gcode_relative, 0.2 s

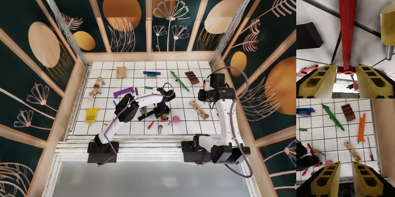R 247 -324 238, 48 -4 -88, -9 -100 0, 22. L 211 -89 15, -23 -9 -97, 37 -93 0, 38. Camera -182 3 951, 51 1 -86, -1 -100 -1

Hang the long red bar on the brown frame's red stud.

T1 G91 G1 X0.0 Y0.0 Z0.0 A0.0 B0.0 C0.0 S21.8
T2 G91 G1 X-0.5 Y0.2 Z-1.8 A0.4 B0.1 C0.4 S37.7
